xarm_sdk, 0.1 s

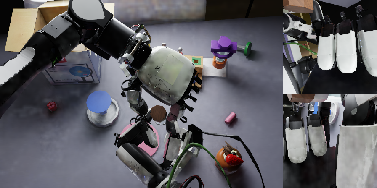R 399 2 113, 83 -24 -50, -28 -96 0, 26, tips 40 97 67, 43 45 73, 22 73 5, 37 71 -9, 48 71 -25. L 389 4 153, -68 21 -70, -28 -96 -1, 41, tips 44 -105 71, 44 -38 74, 22 -72 11, 34 -72 -3, 47 -70 -18. Camera 136 -7 712, 47 7 -88, 1 -100 -8
right.set_servo_cartesian([398.8, 2.1, 113.1, -179.9, -59.7, -16.5])
right.set_gripper_position(241)
right.move_thumb(40.0, 96.7, 67.5)
right.move_index(43.0, 44.8, 72.6)
right.move_middle(22.1, 73.5, 4.7)
right.move_ring(36.7, 71.4, -9.1)
right.move_little(48.3, 70.5, -25.3)
left.set_servo_cartesian([388.8, 4.1, 152.8, -179.4, 45.3, -16.0])
left.set_gripper_position(373)
left.move_thumb(44.1, -104.8, 71.3)
left.move_index(43.8, -38.3, 74.3)
left.move_middle(21.9, -72.3, 10.9)
left.move_ring(34.4, -71.7, -3.3)
left.move_little(47.1, -70.1, -18.2)

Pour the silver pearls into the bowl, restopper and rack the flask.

right.set_servo_cartesian([398.6, 2.4, 113.1, -179.9, -59.7, -16.6])
right.set_gripper_position(163)
right.move_thumb(40.1, 96.9, 67.5)
right.move_index(43.0, 44.6, 72.7)
right.move_little(48.3, 70.5, -25.4)
left.set_servo_cartesian([387.5, 4.0, 151.7, -180.1, 45.2, -16.5])
left.set_gripper_position(168)
left.move_thumb(44.6, -98.2, 69.9)
left.move_index(44.1, -42.6, 73.0)
